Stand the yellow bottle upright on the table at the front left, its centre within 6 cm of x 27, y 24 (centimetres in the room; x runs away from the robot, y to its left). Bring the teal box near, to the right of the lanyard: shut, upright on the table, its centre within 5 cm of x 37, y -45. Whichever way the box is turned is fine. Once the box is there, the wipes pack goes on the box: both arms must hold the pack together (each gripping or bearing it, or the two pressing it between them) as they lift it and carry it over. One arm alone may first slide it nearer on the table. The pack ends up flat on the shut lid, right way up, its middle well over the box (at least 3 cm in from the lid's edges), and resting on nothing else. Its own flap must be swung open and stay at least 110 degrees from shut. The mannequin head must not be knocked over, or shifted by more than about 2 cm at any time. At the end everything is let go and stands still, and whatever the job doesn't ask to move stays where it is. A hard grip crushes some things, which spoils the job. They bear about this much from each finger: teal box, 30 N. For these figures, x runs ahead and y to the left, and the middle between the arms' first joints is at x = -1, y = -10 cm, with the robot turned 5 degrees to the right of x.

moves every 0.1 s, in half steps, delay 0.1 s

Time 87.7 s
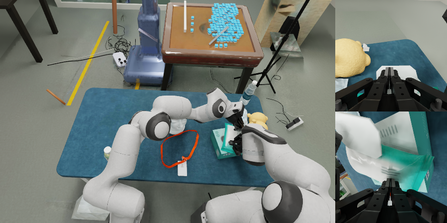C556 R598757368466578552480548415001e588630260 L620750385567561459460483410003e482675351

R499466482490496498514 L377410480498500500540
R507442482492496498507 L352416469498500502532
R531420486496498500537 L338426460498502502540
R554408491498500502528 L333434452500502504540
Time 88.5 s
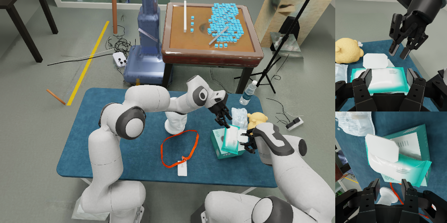C556 R610740367466580550482547414043e579631249 L590727384567561458461481410066e459650341

R528470499492498500538 L479506473502502498514
R512488495492498502529 L487506479500502498505
R504498494492498502520 L489502485
R500502494492498500512 L489502489
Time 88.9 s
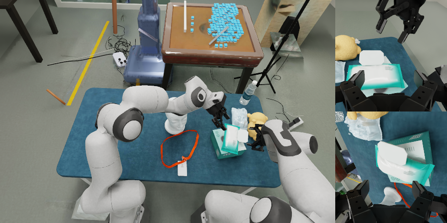C556 R616734367466579551482548414078e578631248 L587727382566562458461481410085e458648338

R500502494492498500500 L490500490
R500502494492498500500 L492500492
R502502496492498500500 L496500496
hold
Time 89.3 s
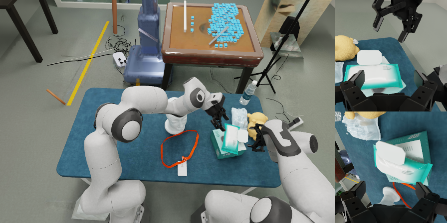C556 R615734367466580549482546413085e578631248 L586727380567561458460481410085e457647337

hold
hold
L502500504
L502500504
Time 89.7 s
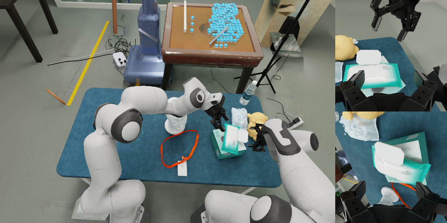C556 R616734367465581547483544412085e578631249 L585727380567561458460482410085e457646337

L502500504
L502500504
L502500504
L502500504
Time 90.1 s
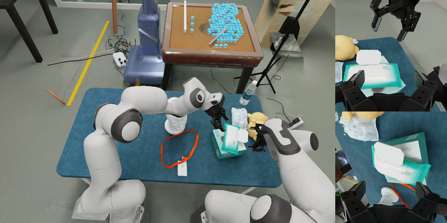C556 R616734367465581547483544412085e578631249 L585727380567561458460482410085e457646337

L502500504
L502500504
hold
hold
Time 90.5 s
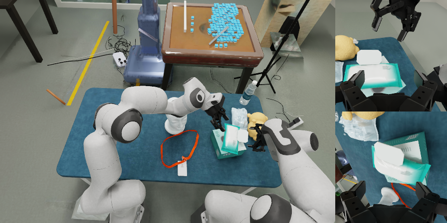C556 R616734367465581547483544412085e578631249 L585727380567561458460482410085e457646337

hold
hold
hold
hold
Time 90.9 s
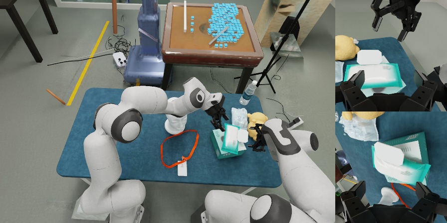C556 R616734367465581547483544412085e578631249 L586727380567561458460482410085e457646337

done
